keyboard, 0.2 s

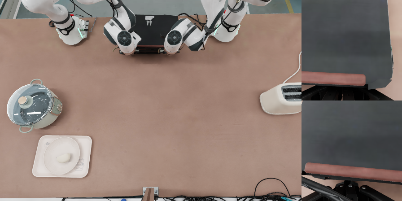R -156 1033 709, -4 92 39, 100 1 7, 0. L 104 1038 711, 1 92 39, 100 -1 1, 1. Camera 1052, -2 94 34, 100 2 0

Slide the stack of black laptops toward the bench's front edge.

R> a1 w5 L> w5 x1
